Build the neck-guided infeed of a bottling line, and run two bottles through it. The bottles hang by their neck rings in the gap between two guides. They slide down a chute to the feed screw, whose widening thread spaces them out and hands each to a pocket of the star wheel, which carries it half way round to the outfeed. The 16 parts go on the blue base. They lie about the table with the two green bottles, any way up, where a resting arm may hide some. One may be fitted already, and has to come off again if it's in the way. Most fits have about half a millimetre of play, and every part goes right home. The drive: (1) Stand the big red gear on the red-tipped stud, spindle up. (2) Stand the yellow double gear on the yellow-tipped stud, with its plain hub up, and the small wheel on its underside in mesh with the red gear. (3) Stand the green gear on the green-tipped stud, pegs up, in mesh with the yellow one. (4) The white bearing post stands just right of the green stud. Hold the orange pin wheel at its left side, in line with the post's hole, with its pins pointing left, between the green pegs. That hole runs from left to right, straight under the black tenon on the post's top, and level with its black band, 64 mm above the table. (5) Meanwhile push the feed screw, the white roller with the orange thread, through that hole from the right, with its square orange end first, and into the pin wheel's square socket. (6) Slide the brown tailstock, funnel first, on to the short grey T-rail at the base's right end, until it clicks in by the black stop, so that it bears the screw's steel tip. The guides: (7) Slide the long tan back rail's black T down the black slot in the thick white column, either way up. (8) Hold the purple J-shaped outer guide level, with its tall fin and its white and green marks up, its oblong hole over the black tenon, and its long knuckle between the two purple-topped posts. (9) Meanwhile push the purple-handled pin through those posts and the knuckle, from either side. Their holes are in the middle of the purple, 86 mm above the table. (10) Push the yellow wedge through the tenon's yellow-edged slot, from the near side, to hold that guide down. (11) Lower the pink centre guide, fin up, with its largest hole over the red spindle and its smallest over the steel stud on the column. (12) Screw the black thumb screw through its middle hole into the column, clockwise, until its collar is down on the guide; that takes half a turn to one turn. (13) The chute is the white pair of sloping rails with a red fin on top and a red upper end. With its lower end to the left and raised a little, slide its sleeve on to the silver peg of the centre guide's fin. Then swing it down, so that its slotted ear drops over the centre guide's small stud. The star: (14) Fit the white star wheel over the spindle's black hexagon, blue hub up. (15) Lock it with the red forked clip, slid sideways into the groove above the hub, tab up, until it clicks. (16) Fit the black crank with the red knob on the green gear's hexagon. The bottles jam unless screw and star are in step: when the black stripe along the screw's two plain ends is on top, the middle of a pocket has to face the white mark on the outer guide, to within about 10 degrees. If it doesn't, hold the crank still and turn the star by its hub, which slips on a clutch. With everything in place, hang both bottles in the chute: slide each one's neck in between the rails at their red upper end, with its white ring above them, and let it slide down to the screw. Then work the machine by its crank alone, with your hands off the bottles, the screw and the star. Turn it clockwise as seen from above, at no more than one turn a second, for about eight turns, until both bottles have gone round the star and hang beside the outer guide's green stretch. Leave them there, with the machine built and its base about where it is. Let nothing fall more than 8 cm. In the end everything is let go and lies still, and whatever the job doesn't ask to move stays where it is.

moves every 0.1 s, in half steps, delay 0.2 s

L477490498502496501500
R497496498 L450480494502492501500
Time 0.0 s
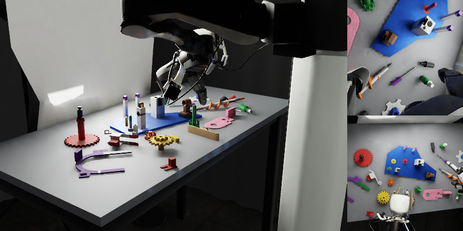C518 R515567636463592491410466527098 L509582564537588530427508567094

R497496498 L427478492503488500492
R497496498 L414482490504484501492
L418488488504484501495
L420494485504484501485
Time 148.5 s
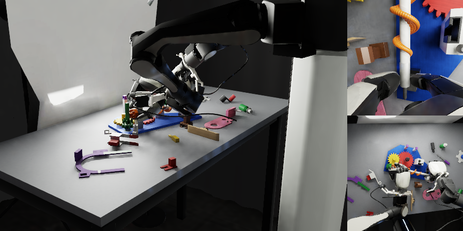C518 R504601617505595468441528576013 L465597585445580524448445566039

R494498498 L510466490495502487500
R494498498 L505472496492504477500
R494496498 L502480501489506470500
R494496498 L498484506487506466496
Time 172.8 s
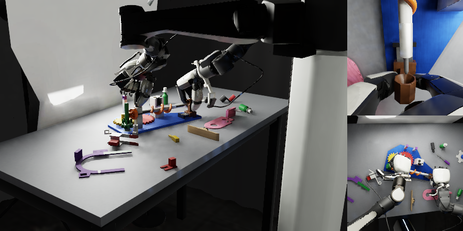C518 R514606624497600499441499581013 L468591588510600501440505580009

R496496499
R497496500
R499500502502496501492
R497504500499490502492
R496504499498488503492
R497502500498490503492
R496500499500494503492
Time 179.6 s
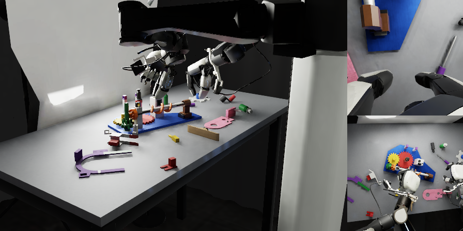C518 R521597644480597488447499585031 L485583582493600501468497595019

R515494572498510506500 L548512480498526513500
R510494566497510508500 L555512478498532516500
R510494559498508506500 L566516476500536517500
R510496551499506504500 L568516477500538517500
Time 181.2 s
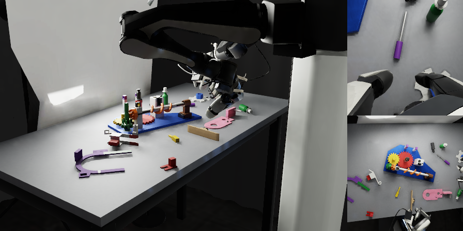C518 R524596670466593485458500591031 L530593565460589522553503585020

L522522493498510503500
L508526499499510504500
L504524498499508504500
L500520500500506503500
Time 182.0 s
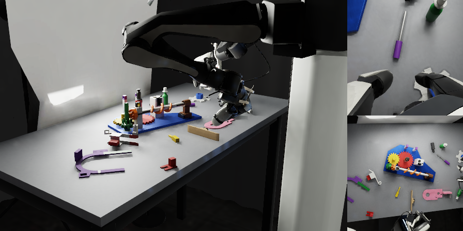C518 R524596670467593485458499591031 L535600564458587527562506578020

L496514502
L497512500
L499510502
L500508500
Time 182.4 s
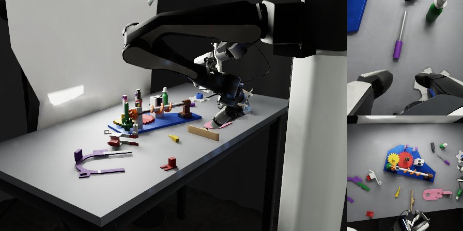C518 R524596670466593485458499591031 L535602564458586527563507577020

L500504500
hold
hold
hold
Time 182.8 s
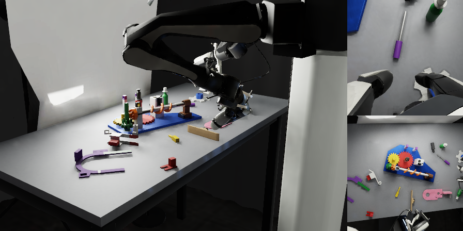C518 R524596670466593485458499591031 L535603564458586527563507577020

L497514500
L494524501
L494522501
L496518502
L496516502
L497514500
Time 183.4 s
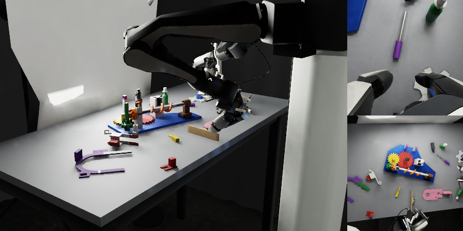C518 R524596670466593485458499591031 L534606564458586527563507577020

L497512500
L499512502
L497512500
L497510500
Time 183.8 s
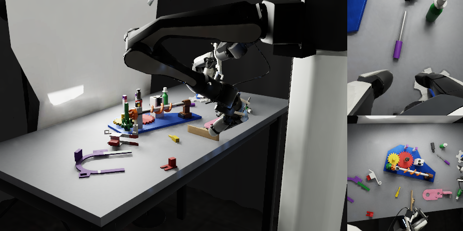C518 R524596670466593485458499591031 L534609565458586527563507577020

L497508500
L499506502
L500504500499500502477
L500502500499500502477
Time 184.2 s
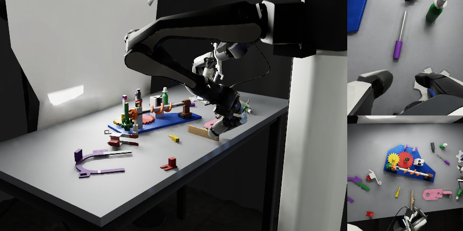C518 R524596670466593485458499591032 L533611565458586527563507577020

L500502500500500500489
hold
hold
hold
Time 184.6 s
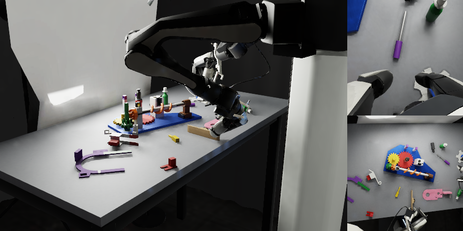C518 R524596670466593485458499591032 L533611565457586527563507577003

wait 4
L500474500
L499452502
L497424508
L495412511
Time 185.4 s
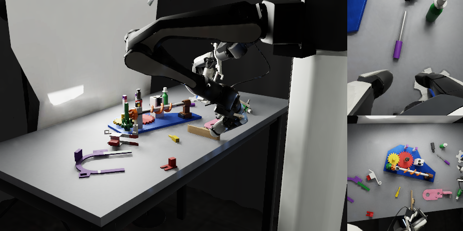C518 R524596670466593485458499591032 L533609565458587526563508577003

L485404524501496498500
L479406534501494498500
L469430544501478498500
L467452547500462497500
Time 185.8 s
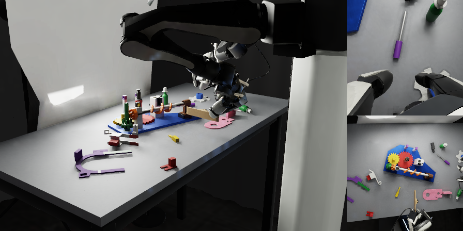C518 R524596670466593485458499591032 L532593568457586527563508577003

L472472546500458497500
L479480547501458496500
L480486545501460498500
L479486544500460500500
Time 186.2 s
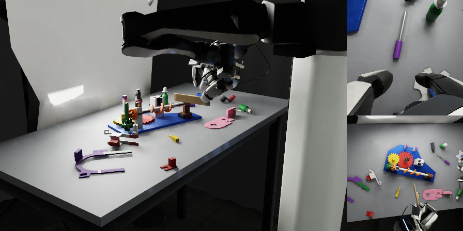C518 R524596670466593485458499591032 L525584577452586516543508590003

L480488542500460500500
L480490542500460500500
L480492542500460500500
L480492542500460500500
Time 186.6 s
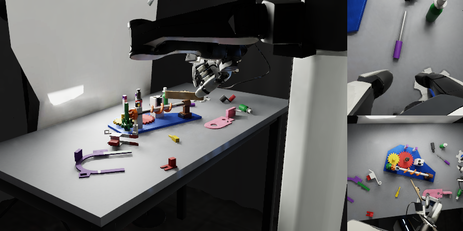C518 R524596670466593485458499591032 L520582585450586502516508598003

L478492541502460501500
L478494541502460501500
L477494543499460502500
L477492543499458502500
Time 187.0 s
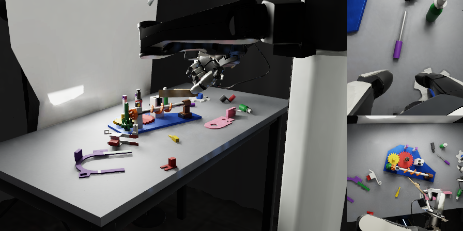C518 R524596670466593485458499591032 L515581592451587488489507599003

L478492545500458500500
L474492548500458500500
L471492551500458500500
L470492552500458500500
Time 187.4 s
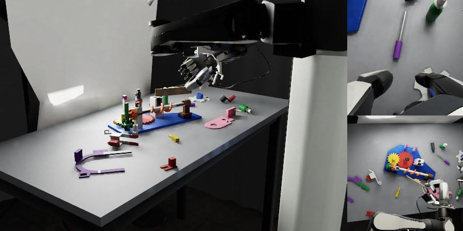C518 R524596670466593485458499591032 L510580600457586474461508592003

L466490559500470500500
L464488565500480500500
L470490552500486500500
L474492548500492500500
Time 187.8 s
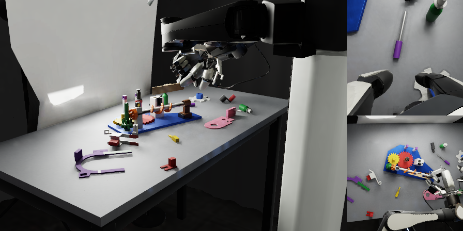C518 R524596670466593485458499591032 L504579610464587465441508580003

L473494545
L483496534
L489510519
L496522509
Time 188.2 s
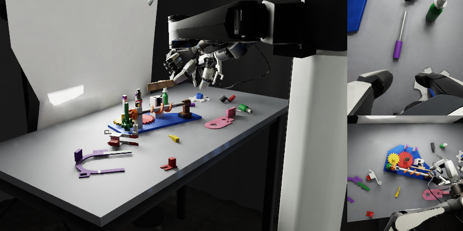C518 R524596670466593485458499591032 L499578619466586463437508577003

L498524506
L499522502
L499518502
L499512502
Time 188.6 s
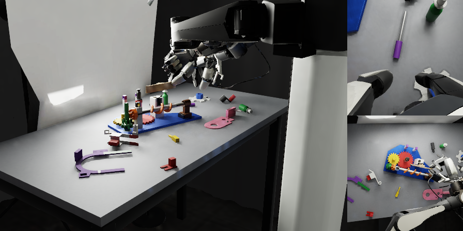C518 R524596670466593485458499591032 L497582621466586463437509577003

L500512500
L500512500
L500512500
L502510501
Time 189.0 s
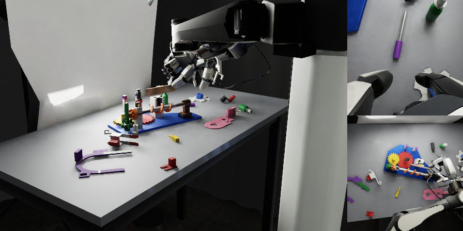C518 R524596670466593485458499591032 L497585621466586463437508577003

L500508503
L502506501
hold
hold
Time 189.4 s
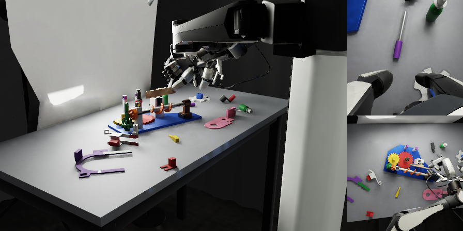C518 R524596670466593485458499591032 L497586621466586463437508577003

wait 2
L498502499498502499500
L498506499497504498500
L497508498
L495508497497500498500
L495508497
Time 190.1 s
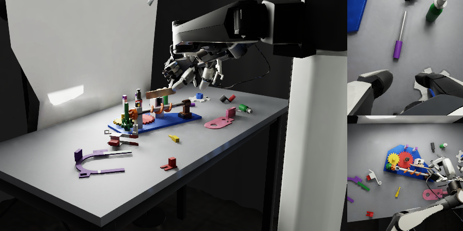C518 R524596670466593485458499591032 L498587622466586463438509578003

L497506498497500498500
L498504499
hold
hold
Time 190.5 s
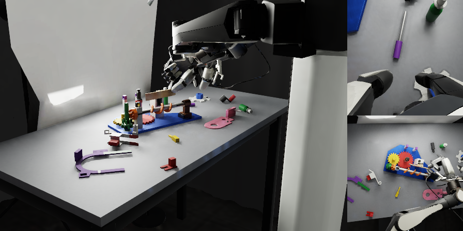C518 R524596670466593485458499591032 L497588621467586462439511578003

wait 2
L500506500500502500500
L503510500
L503512500502504501500
L503514500
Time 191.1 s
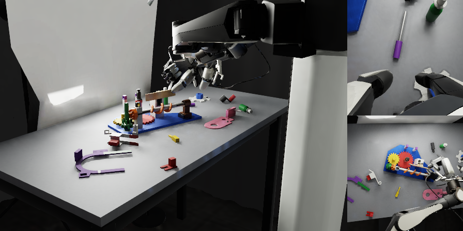C518 R524596670466593485458499591032 L497589621467586462439512578003

L504516501
L504516501
L502516501
L502516501
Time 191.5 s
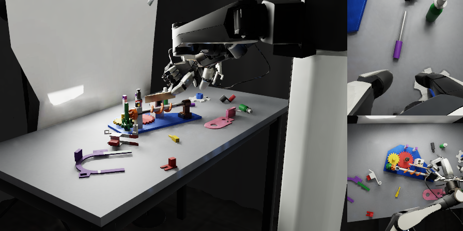C518 R524596670466593485458499591032 L497591621465586462440511580003

L503514500
L503516500
L503520500
L500500500500500500500
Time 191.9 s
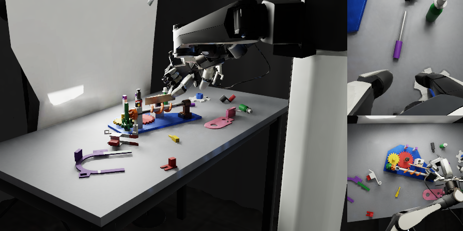C518 R524596670466593485458499591032 L497593621464585462440510580003

L500500500
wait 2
L500502500500500500514
L500502500500500500513
L500502500500500500509
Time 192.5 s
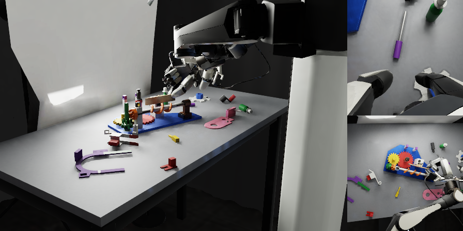C518 R524596670466593485458499591032 L497593621464585462440510580003

L500502500500500500505
L501500498500500500505
hold
hold
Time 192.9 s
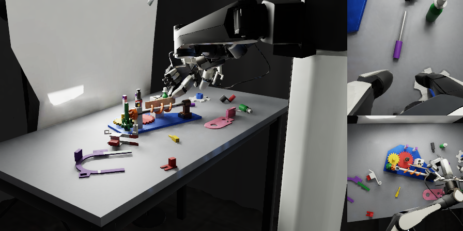C518 R524596670466593485458499591032 L497593621464585462441510580006

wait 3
L500478500
L498454499
L496432499503496500500
L493422500504494498500
R490504486501506496500 L480448473506494495500
R482510473503510490500 L465476449509492494500
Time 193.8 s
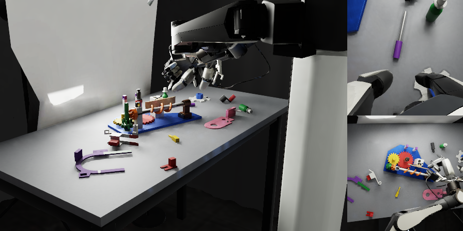C518 R524596670466593485458499591032 L497585621465586462439510579007

R469510461500512493500 L456494434506490495500
R462512453497510493500 L451500431505488493507
R467512457500512490500 L454502433506490492507
R469510464503514490500 L455504432506490495506
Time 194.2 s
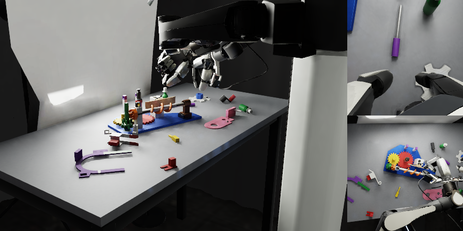C518 R523597669473596491466499594032 L491580612470589465436508576007

R474506472501508496500 L469502454504494498505
R477510474500504497500 L468502455505494496507
R484512481500506493500 L464500447509492491507
R488514486501508491500 L458500438509490491506
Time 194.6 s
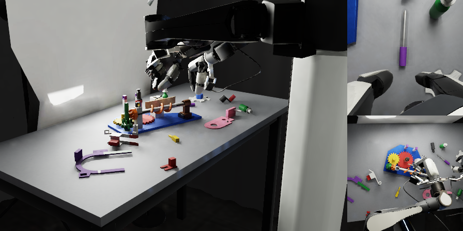C518 R519599663478597493472500596032 L484581601477592468431508572011

R486514485501506496500 L449498430507486493507
R489516487500504497500 L451498431510486493507
R496518492501504496500 L454500433510488493506
R496514495 L454500430509488491508
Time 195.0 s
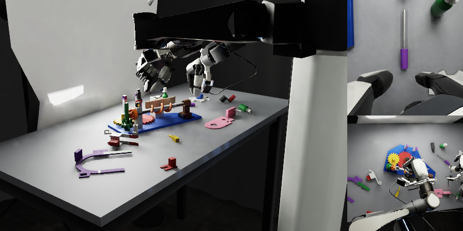C518 R518602662483598496477500597032 L476581589485595473426507567014

R495512494 L454500430510486490507
R495512494499498502500 L454498430511486491506
R498510496 L454498430510486493508
R501508498 L454500430509486491508
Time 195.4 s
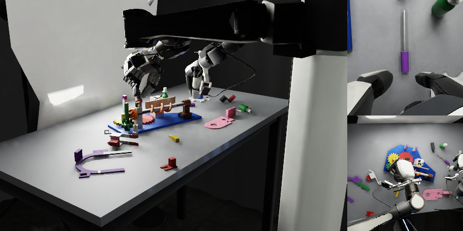C518 R517604662483599496478500598032 L468581577493598479421508561017

R500506497 L455500432510486490507
R500506497 L454500430511486491508
R500506497 L454500430511486491507
R498506499 L454500430511486491506
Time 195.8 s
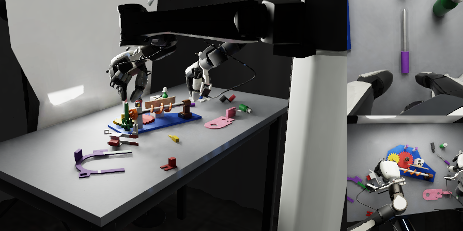C518 R518605662483599496478500598032 L461581566501599485417509555021

R498502499 L454502430510486493505
L454504430510486493500
L454504430509486491500
L467502452506490495500
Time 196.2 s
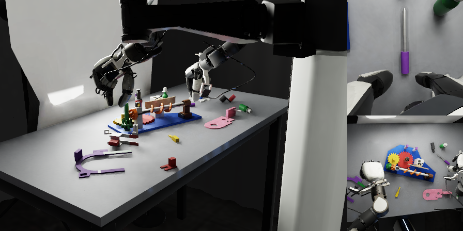C518 R518605662483599496478500598032 L452582553508599493413510548023

L466504454506490495500
L462508446507490493500
L457510436510488493500
L449514427508486496500
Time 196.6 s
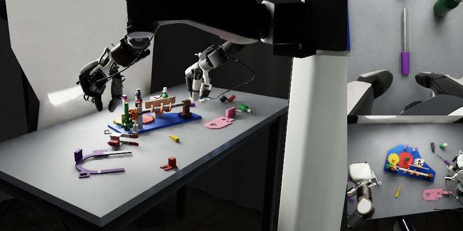C518 R518605662483599496478500598032 L446583544513599500411512543023

L450518428506488495500
L455518436503492495500
L464524447502494497500
L469530454502496497500
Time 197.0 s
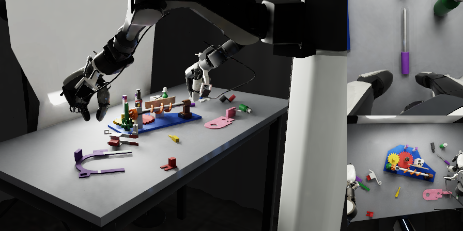C518 R518605662483599496478500598032 L439587532519598508408515535023

L476534461500498497500
L480536466498500499500
L484536474
L487534474493504500500
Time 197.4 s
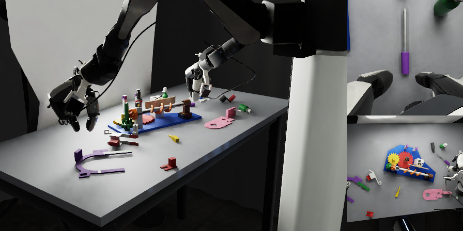C518 R518605662483599496478500598032 L433592525522596516406516529023

L491522481
L492518487498500499500
L493516490
L492516487
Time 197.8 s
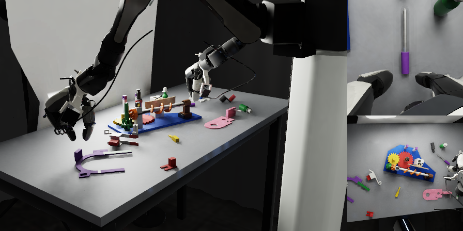C518 R518605662483599496478500598032 L431597521523596515406518529023

L493514490499502502500
L493512490
L494510491
L495508494497500500500
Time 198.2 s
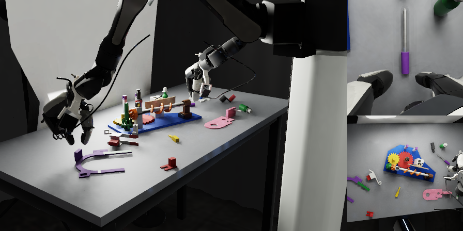C518 R518605662483599496478500598032 L430600519523596516406518529023

L495508497
L497508498
L498508496
L500504497
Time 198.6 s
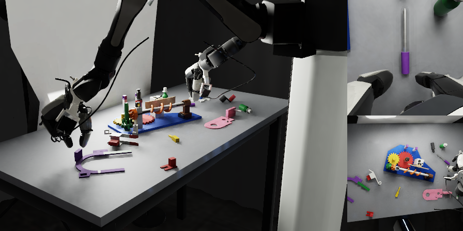C518 R518605662483599496478500598032 L429601518523596516406518528023

hold
hold
hold
R498516499 L499512502
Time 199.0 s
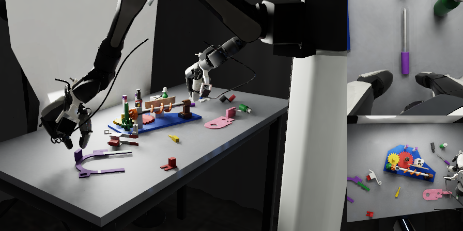C518 R518605662483599496478500598032 L429602518523596516406518528023

R498526499 L498522503
R500526497 L500522503
R500524497 L503520502
R498522499 L502516501
R501520498 L502514501
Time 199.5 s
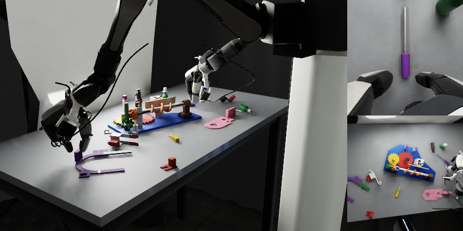C518 R517609661483598496478500598032 L429605518523596515406518528024

R501518498 L502514501
R498516499 L502514501
R500514500 L502512501
R501514498 L502510501
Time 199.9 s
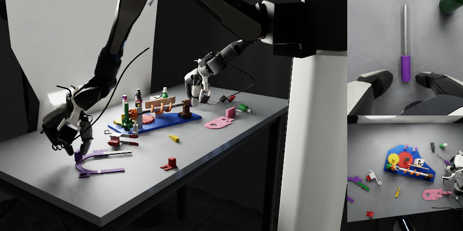C518 R517612661483598496478500598032 L429608519523596515406518528024

R501512498 L499508502
R500510500 L499506502
R500506500500500497466 L500504500502500501474
R500506500500500497465 L500502500502500501474
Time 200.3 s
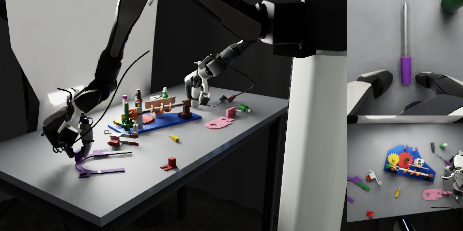C518 R517613661483598496478500598032 L430609519523596515406518528024

R500506500500500500480 L501502498500502500486
R501504498500500500492 L502500501500500500494
R503504500500500497492 L500500500498500499494
R503504500498500499492 L502500501501500498494
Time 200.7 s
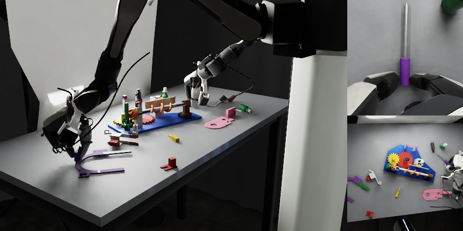C518 R516614661483599496478500597013 L429610519522596516406517528010

hold
hold
hold
hold
